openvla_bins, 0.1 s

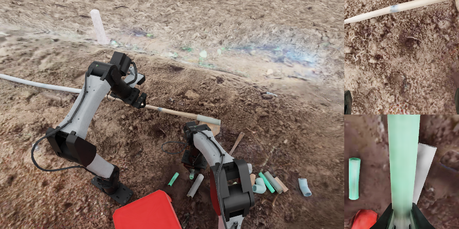R 92 247 859, -2 75 67, 95 23 -23, 16. L -162 -60 834, 23 30 93, 86 39 -34, 98. Camera 1254, 0 -66 -75

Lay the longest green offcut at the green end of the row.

121 127 129 127 130 130 25 128 128 128 128 128 128 255
